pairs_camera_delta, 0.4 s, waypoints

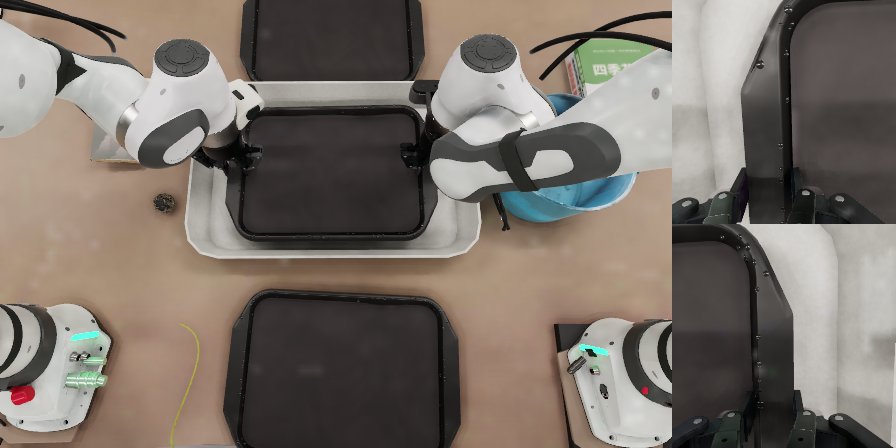R 188 -114 871, 0 29 96, 100 -1 1, 35. L -209 -114 891, -1 30 95, 100 1 1, 37. Camera 860, 0 -28 -96

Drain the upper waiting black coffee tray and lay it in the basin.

R: position x=+3 y=-1 z=+14 rotation rx=+0.0 ry=+0.4 rz=+0.0 grip=-35 | L: position x=+5 y=+0 z=-5 rotation rx=+0.9 ry=+0.7 rz=-0.7 grip=-37
